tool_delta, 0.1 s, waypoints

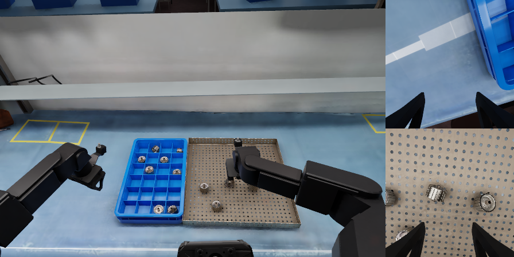R 147 739 532, 0 97 26, 100 -1 6, 53. L -367 712 488, 2 100 5, 91 0 -41, 59. Camera 843, -2 68 73, 100 3 0

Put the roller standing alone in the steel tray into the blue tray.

R507562512493500532501 L500500500501501500501
